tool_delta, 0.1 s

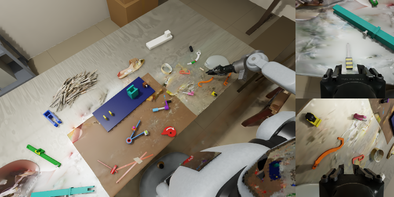R 412 872 611, -57 76 30, -79 -61 2, 23. L -380 922 -241, -37 86 35, 68 -1 73, 43. Camera 960, 0 90 44, 100 0 0

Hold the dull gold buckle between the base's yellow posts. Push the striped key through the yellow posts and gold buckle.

R486494510502498482499 L498500500500500500499
